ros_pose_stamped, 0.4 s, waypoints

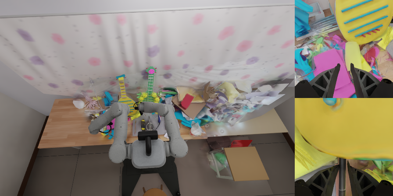R 513 73 15, 33 19 -92, 94 -6 33, 19. L 360 372 160, 57 -24 -79, -38 -92 1, 24. Camera -110 0 1374, 49 -1 -87, -5 -100 -2
right_pose: {position: {x: 0.5130, y: 0.0732, z: 0.0149}, orientation: {x: 0.703, y: 0.684, z: 0.187, w: 0.049}}
right_gripper: {position: 0.0192}
left_pose: {position: {x: 0.3602, y: 0.3721, z: 0.1597}, orientation: {x: 0.928, y: -0.183, z: 0.318, w: 0.066}}
left_gripper: {position: 0.0236}

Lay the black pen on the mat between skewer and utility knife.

right_pose: {position: {x: 0.5122, y: 0.0732, z: 0.0141}, orientation: {x: 0.703, y: 0.684, z: 0.187, w: 0.049}}
right_gripper: {position: 0.0000}
left_pose: {position: {x: 0.3602, y: 0.3721, z: 0.1596}, orientation: {x: 0.928, y: -0.184, z: 0.318, w: 0.066}}
left_gripper: {position: 0.0237}
